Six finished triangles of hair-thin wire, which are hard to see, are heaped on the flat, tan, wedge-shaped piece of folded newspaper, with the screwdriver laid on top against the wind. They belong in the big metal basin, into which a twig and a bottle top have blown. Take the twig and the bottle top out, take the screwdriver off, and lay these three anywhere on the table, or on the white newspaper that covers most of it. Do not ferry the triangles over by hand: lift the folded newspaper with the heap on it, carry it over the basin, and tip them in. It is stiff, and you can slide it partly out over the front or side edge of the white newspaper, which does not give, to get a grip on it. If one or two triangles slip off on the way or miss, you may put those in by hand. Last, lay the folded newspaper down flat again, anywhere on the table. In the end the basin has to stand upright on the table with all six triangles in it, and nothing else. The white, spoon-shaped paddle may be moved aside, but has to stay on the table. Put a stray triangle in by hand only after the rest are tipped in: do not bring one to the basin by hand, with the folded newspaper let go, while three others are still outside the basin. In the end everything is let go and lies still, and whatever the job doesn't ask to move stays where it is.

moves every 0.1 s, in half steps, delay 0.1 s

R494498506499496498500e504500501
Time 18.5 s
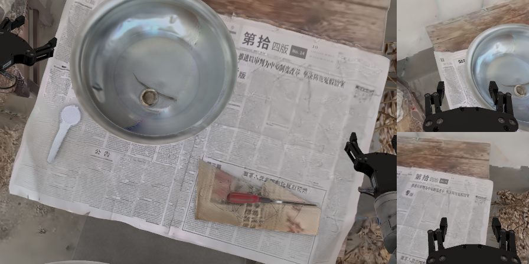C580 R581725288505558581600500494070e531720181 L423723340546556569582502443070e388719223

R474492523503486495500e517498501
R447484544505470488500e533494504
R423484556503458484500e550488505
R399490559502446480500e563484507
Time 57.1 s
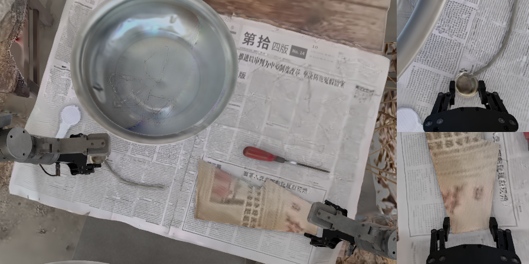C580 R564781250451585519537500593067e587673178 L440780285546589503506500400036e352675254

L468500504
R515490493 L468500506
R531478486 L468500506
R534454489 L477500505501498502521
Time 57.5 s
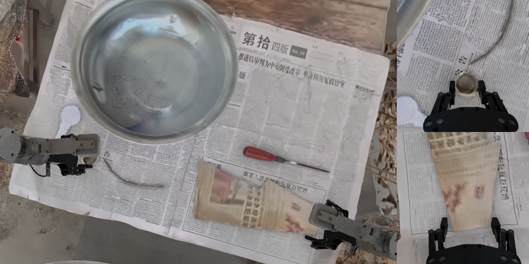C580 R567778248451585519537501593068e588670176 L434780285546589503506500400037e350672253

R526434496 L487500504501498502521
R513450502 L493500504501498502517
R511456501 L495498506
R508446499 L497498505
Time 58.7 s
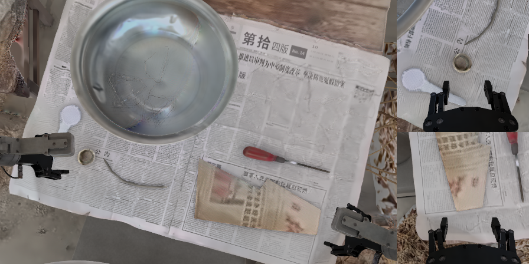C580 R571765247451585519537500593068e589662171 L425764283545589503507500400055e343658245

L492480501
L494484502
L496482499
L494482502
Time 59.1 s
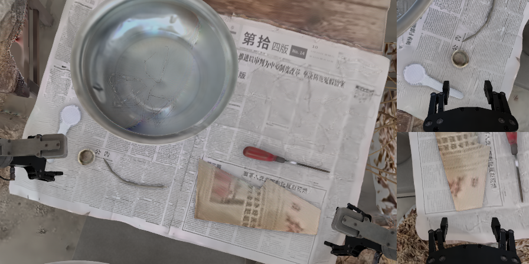C580 R571765247451585519537500593068e589662171 L423761282545589503507500400055e342655243

L494484502
L496486501
L496486501
L497486503
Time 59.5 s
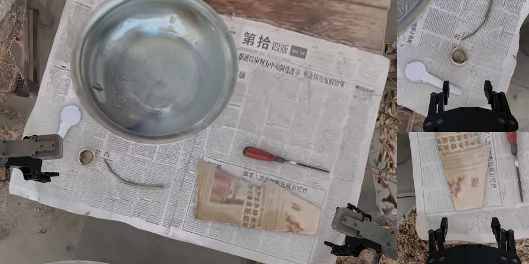C580 R571765247451585519537500593068e589662171 L422760281545589503507500400055e341653242

L497488503
L499492503
L501494504
L501496504
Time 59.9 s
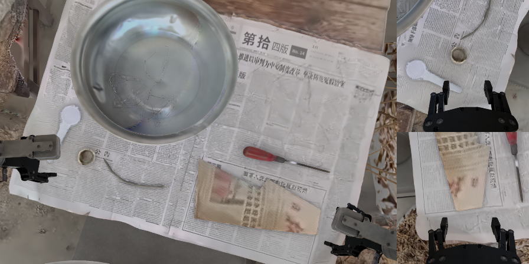C580 R571765247451585519537500593068e589662171 L422758281545589503507500400055e341652241

L501496504
L501498504
L501498504
L501498504
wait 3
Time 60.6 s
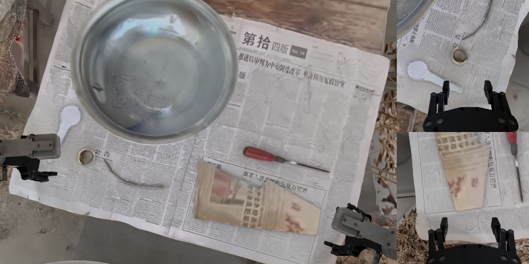C580 R571765247451585519537500593068e589662171 L422758282545589503507500400055e341652241

hold
hold
hold
hold
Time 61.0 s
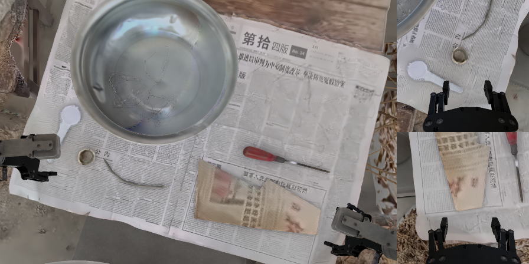C580 R571765247451585519537500593068e589662171 L422758282545589503507500400055e341652241

hold
hold
hold
hold
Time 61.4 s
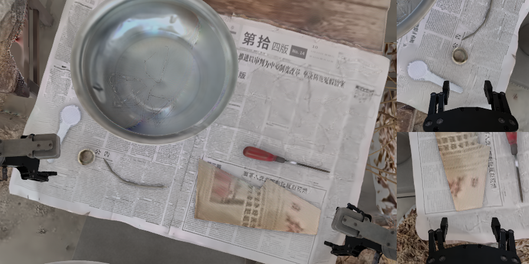C580 R571765247451585519537500593068e589662171 L422758282545589504507500400055e341652241

hold
hold
hold
hold
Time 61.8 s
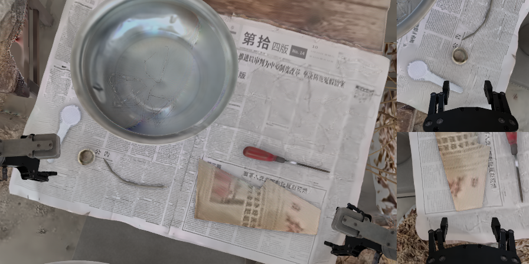C580 R571765247451585519537500593068e589662171 L422758282545589504507500400055e341652241

done
